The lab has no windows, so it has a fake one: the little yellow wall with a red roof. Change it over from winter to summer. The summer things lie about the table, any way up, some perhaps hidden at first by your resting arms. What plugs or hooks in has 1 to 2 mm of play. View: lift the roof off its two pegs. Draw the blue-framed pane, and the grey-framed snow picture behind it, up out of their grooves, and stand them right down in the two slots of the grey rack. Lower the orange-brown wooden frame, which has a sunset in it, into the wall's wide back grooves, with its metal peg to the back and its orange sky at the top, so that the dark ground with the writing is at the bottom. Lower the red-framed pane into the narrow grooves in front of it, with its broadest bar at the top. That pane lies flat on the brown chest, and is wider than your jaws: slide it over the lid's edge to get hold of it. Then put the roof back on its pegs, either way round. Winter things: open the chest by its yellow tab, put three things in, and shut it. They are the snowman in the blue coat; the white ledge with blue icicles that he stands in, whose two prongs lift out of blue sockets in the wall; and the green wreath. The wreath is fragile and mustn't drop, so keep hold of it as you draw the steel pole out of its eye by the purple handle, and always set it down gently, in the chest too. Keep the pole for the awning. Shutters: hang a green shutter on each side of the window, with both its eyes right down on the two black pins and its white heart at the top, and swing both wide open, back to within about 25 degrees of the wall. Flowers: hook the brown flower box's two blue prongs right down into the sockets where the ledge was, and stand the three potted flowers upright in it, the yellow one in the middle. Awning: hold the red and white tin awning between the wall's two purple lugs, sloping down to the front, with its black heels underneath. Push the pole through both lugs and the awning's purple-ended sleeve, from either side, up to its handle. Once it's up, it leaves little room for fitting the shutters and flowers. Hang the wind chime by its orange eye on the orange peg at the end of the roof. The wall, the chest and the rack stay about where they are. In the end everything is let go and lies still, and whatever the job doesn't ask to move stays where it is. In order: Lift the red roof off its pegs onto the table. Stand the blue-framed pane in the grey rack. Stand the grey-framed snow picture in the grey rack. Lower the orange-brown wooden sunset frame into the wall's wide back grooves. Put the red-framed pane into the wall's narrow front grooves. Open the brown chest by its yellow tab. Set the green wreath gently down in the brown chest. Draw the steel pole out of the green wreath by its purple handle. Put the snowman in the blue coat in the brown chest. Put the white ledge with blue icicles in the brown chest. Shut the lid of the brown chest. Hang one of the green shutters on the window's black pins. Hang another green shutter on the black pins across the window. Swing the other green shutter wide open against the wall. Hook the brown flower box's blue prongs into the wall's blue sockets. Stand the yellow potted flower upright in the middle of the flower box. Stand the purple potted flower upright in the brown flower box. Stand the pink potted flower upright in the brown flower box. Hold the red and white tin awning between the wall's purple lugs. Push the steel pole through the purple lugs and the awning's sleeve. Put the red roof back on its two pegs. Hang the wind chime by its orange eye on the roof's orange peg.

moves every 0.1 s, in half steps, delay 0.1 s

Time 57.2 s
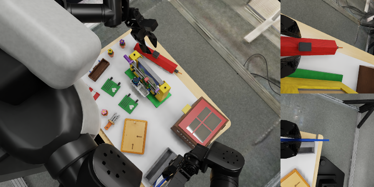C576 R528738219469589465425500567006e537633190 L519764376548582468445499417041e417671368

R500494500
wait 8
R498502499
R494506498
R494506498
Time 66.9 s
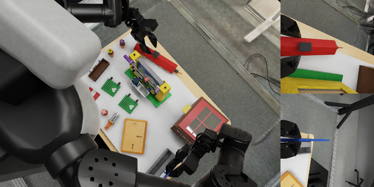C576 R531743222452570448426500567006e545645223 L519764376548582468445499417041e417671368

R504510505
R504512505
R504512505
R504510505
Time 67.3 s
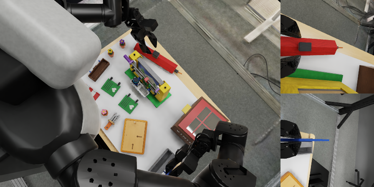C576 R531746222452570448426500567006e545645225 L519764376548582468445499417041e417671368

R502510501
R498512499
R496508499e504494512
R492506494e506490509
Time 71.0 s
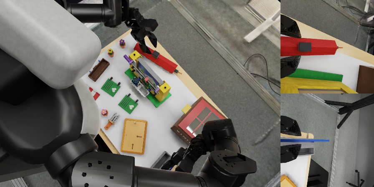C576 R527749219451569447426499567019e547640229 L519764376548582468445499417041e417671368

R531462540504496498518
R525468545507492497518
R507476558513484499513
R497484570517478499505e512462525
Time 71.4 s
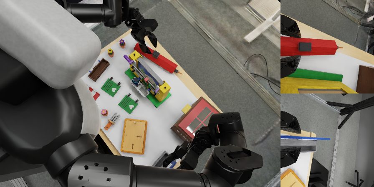C576 R531743228455572448422497563036e549636232 L519764376548582468445499417041e417671368

R495490554514484500500e509466526
R500486550513482499500
R499486559516478498500
R494488566517480499500
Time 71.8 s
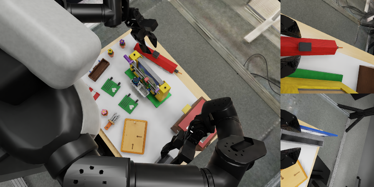C576 R529741240461578450415490551037e551631236 L519764376548582468445499417041e417671368

R494488566517480497500
R494488570518476498500
R492486567517478499500
R492486567517480499500e501474534
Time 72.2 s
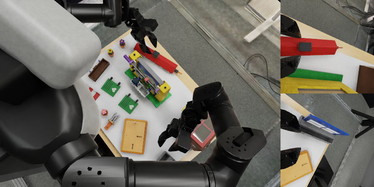C576 R527739252469583454408486537037e551629241 L519764376548582468445499417041e417671368

R496486572517478499500e501472539
R497486563516478498500
R494488563516480498500
R490486573517478499500
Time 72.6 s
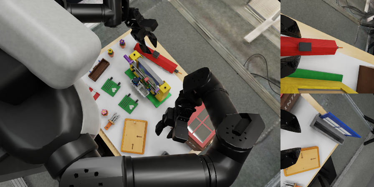C576 R525737265476588460404483521037e551625247 L519764376548582468445499417041e417671368

R491484568517480499500
R490484565517480499500e496474531
R492486569517476499500e494472537
R495486562516478498500
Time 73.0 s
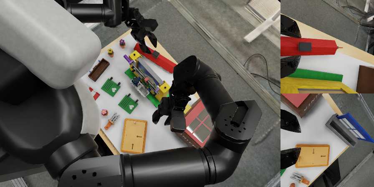C576 R523735279481593467402481503037e550623252 L519764376548582468445499417041e417671368

R494486563516480498500
R491484571518478498500
R490484565517480499500
R490486565517480499500e493474529
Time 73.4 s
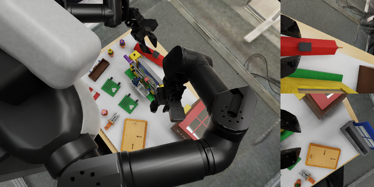C576 R521733291486596476402482487037e548621258 L519764376548582468445499417041e417671368

R491486571517476499500e489470534
R494484559514478497500
R492484562516480498500
R489484570519478501500
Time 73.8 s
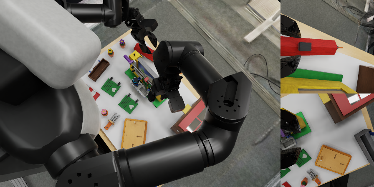C576 R519731304489598485406485471037e547618263 L519764376548582468445499417041e417671368

R490484565517480499500
R491486564516480498500
R489484570517478499500
R491484561516480498500
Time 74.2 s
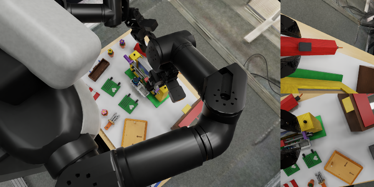C576 R517729318490599495411489455037e545616267 L519764376548582468445499417041e417671368

R493486558516480498500
R491486557514480500500
R493488546511484498500
R496490538509488497500
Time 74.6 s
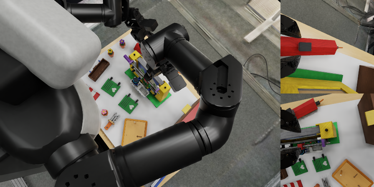C576 R515727329491600504418495443037e543614270 L519764376548582468445499417041e417671368

R498494521506492499500
R499494516506494499500e501506498
R499494519506494499500e501508498
R493496517503494502500
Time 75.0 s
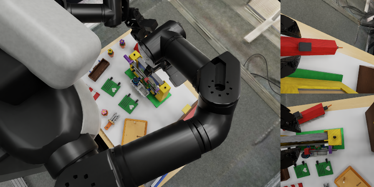C576 R515726334492599508421498439037e543614271 L519764376548582468445499417041e417671368

R496498514504494501500
R498498513503496499500
R499496512503496499500
R499496516506494499500
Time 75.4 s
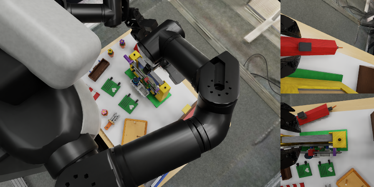C576 R513726337490599510423499436037e543615271 L519764376548582468445499417041e417671368

R501496513504496498500e501508498
R501496506e501508498
R494498501
hold
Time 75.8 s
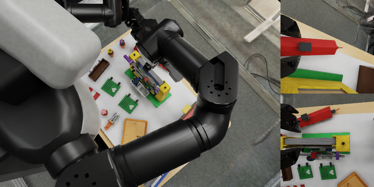C576 R513725339491599511424501435037e542616272 L519764376548582468445499417041e417671368

hold
R498522499499500502500
R497538498
R494544494
R495524497
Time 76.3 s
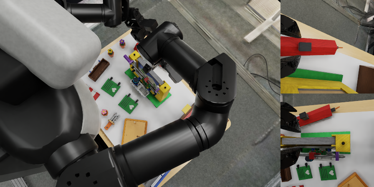C576 R513730338490599511424500435037e542618272 L519764376548582468445499417041e417671368

R497518501
R499520504
R497522501499498502500e497526498
R497520501e498526496
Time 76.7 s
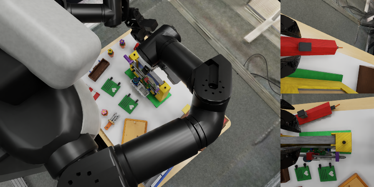C576 R513734339490599511425500434037e541622273 L519764376548582468445499417041e417671368

R496516502
R500510500
R499510502
R497514501
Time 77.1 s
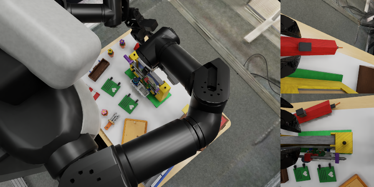C576 R512737339490599511425499434037e541625273 L519764376548582468445499417041e417671368

R497514501
R498508499500500500494
R500502500500500500494e501512496
R500502500500500500495e501510496
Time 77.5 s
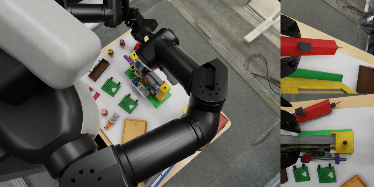C576 R512738339490599511425500434033e540626273 L519764376548582468445499417041e417671368

R496500499
hold
hold
hold
R500500500500500500469
